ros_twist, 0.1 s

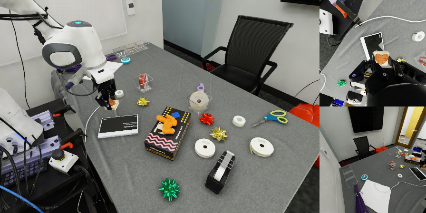R 373 -140 140, 2 0 -100, 72 69 2, 51. Camera 258 -721 611, 40 61 -68, 81 -59 -5

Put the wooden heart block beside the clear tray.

twist: {linear: {x: 0.069, y: 0.081, z: -0.001}, angular: {x: 0.01, y: -0.01, z: 0.19}}
gripper: {position: 0.011}
